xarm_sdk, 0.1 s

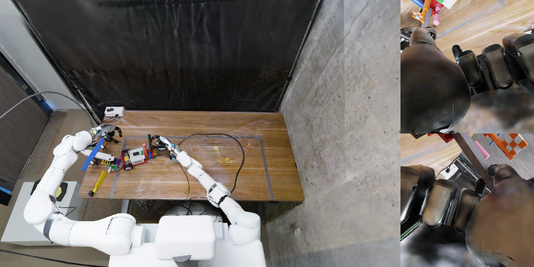R 613 269 162, -7 97 -25, -100 -6 4, 10, tips -23 -152 234, -24 -172 237, -7 -144 142, 13 -146 138, 32 -150 128. L 562 415 307, -5 -33 -94, 99 14 -10, 33, tips -34 147 232, -34 189 233, -12 152 144, 5 158 133, 24 162 123. Camera -106 -29 1373, 55 -2 -83, -2 -100 2
right.set_servo_cartesian([613.4, 268.9, 161.9, 171.9, 75.6, -94.3])
right.set_gripper_position(88)
right.move_thumb(-23.4, -152.0, 234.1)
right.move_index(-24.3, -171.6, 237.1)
right.move_middle(-7.5, -144.1, 141.8)
right.move_ring(12.5, -146.0, 137.6)
right.move_little(32.2, -149.6, 128.1)
left.set_servo_cartesian([561.7, 415.0, 307.5, -174.1, 18.8, 99.7])
left.set_gripper_position(298)
left.move_thumb(-34.1, 147.1, 232.2)
left.move_index(-34.4, 188.9, 232.8)
left.move_middle(-12.3, 152.4, 143.9)
left.move_ring(5.3, 158.4, 133.0)
left.move_little(24.1, 162.5, 123.1)

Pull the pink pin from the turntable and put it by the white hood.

right.set_servo_cartesian([618.1, 270.9, 162.6, 173.5, 74.8, -92.7])
right.set_gripper_position(0)
right.move_thumb(-23.7, -151.3, 234.5)
right.move_little(32.1, -149.7, 128.0)
left.set_servo_cartesian([561.7, 415.3, 307.3, -174.1, 18.8, 99.8])
left.set_gripper_position(316)
left.move_thumb(-34.0, 147.4, 232.1)
left.move_index(-34.3, 188.4, 232.7)
left.move_middle(-12.2, 152.3, 144.0)
